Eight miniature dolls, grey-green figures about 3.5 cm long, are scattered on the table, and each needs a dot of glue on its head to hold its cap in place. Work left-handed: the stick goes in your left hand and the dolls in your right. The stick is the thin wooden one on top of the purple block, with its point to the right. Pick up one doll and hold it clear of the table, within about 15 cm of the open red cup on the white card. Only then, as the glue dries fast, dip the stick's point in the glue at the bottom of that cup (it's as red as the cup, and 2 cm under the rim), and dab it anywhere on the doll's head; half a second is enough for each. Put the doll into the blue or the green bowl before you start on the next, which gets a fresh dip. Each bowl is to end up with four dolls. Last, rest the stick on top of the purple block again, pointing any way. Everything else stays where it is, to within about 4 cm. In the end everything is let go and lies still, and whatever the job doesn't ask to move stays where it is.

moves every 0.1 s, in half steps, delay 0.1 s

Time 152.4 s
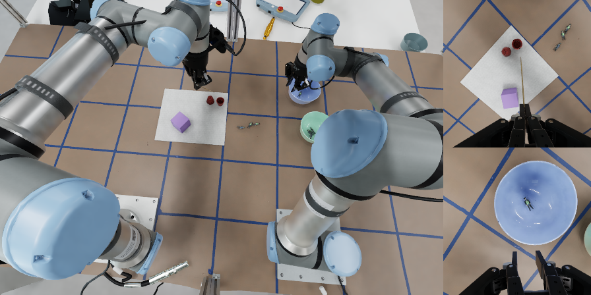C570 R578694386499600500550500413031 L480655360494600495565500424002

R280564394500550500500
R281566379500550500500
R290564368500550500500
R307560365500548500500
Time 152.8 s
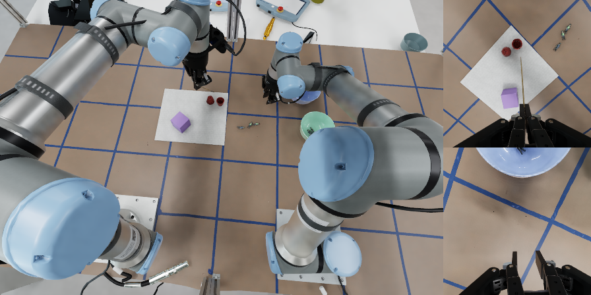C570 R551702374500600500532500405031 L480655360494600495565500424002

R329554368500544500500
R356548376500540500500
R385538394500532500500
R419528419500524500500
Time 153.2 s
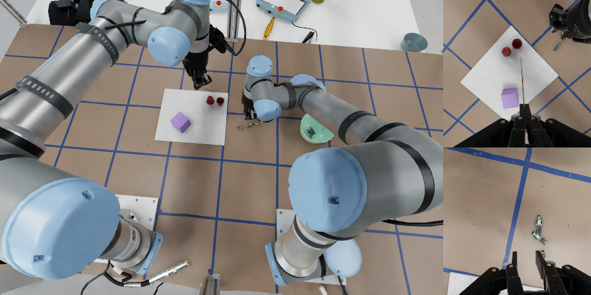C570 R530709359499600500513500401031 L480655360494600495565500424002

R449518449500516500500
R471510469500510500500
R486506485
R494502492
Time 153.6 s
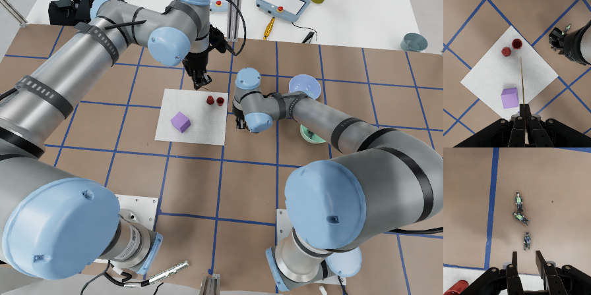C570 R522711351499600500505500400031 L480655360494600495565500424002

R497502497
hold
hold
hold
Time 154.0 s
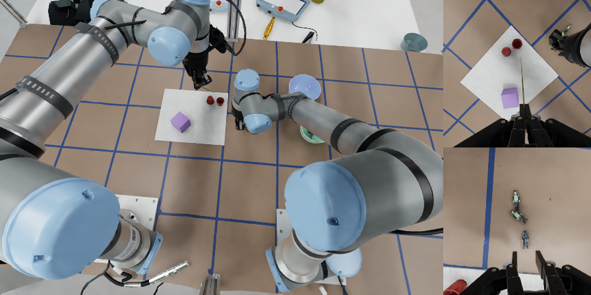C570 R521711350499600500504500400031 L480655360494600495565500424002

hold
R508506500500500500491
R517510499500500500491
R523516499500500500491
R527520500
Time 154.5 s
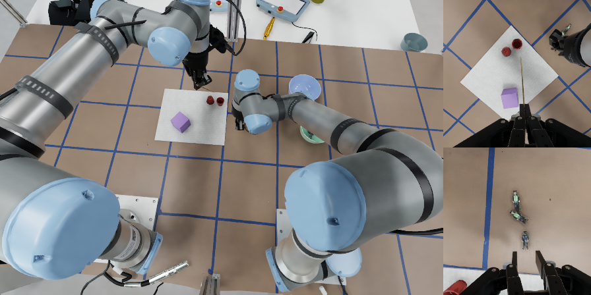C570 R522712350499600500504500400027 L480655360494600495565500424002

R524524500
R520530499
R514532499
R508532500
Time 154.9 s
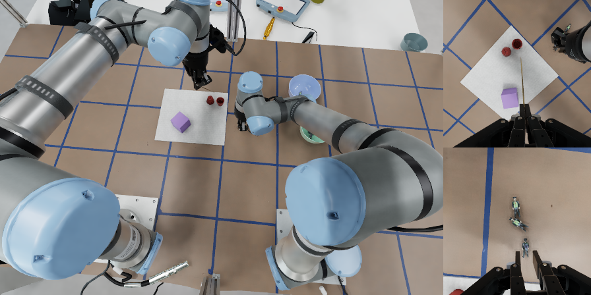C570 R525714350499600500504500400022 L480655360494600495565500424002

R506528500
R503522500
R503516500
R501510501
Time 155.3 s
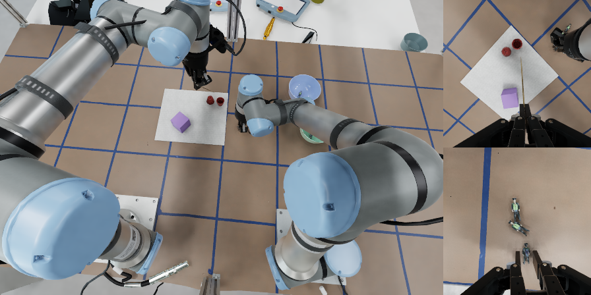C570 R525718350499600500504500400022 L480655360494600495565500424002

R500508500
R500504500
hold
hold
